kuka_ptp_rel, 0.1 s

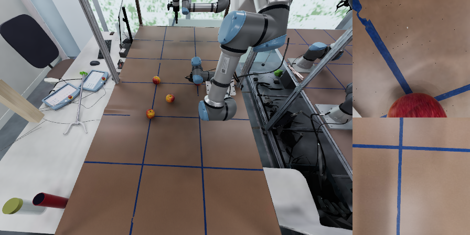R joints 90 -97 97 -91 131 -2, 430 -844 209, -3 -5 -100, 3 -100 5, 88. L joints -13 -123 -94 -118 -110 -151, 200 -8 36, -17 -34 -93, 90 -44 0, 87. Camera 370 1104 1006, 2 -57 -82, -100 -3 0

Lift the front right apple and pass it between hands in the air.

L: PTP_REL {A1 -0.56, A2 1.10, A3 -3.26, A4 1.52, A5 0.12, A6 -0.76}
L: GRIP(87.3)
